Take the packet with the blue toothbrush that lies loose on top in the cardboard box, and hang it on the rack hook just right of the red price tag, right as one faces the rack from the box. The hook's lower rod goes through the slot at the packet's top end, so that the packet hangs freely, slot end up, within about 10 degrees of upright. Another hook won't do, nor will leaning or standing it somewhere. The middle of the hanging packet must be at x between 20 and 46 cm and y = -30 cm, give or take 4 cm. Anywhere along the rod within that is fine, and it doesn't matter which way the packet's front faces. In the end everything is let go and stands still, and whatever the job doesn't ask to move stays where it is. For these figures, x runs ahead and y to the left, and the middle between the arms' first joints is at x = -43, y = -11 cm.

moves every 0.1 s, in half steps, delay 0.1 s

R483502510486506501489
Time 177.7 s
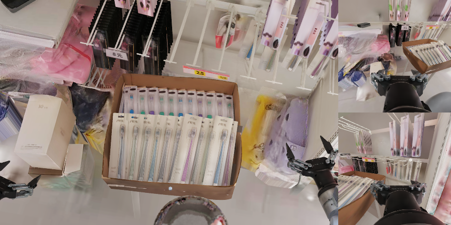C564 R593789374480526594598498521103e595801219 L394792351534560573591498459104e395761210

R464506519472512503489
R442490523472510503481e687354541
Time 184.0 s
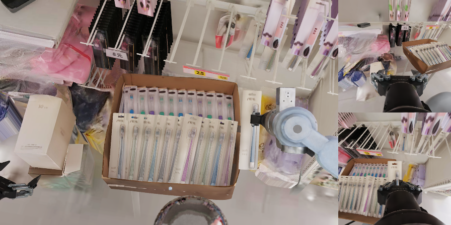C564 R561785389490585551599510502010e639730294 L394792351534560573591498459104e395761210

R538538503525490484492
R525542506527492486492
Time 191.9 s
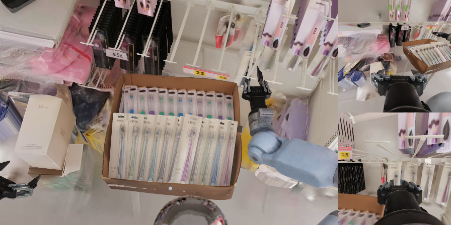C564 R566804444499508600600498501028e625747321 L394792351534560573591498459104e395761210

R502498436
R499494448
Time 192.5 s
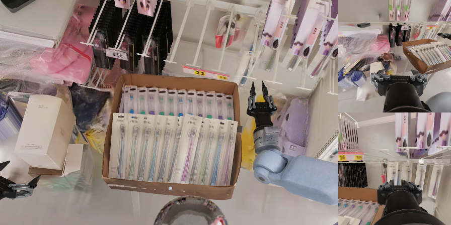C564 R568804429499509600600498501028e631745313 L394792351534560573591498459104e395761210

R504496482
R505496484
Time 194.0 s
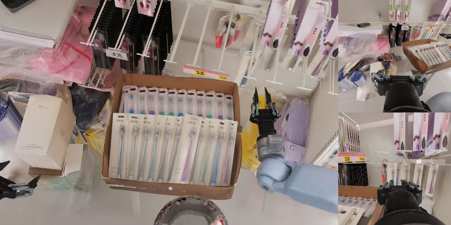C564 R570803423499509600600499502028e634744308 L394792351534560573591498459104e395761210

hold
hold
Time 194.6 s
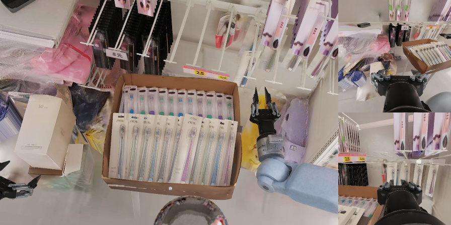C564 R570803423499509600600499502028e634744308 L394792351534560573591498459104e395761210

hold
hold
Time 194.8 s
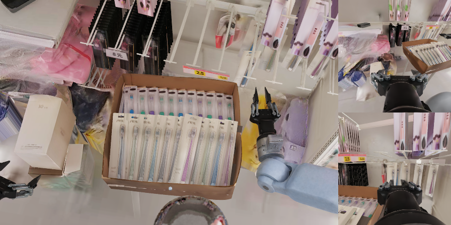C564 R570803423499509600600499502028e634744308 L394792351534560573591498459104e395761210

done
